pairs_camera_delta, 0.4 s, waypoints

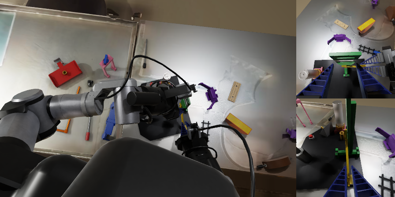R 150 104 909, -21 -67 71, 97 -23 7, 13. L 123 12 806, 69 1 73, 24 94 -23, 53. Camera 973, 0 -25 -97

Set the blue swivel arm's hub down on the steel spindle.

R: position x=+4 y=+17 z=-19 rotation rx=-0.1 ry=-0.2 rz=+0.1 grip=-1 | L: position x=-58 y=+1 z=+5 rotation rx=+0.6 ry=-5.2 rz=+5.0 grip=-1
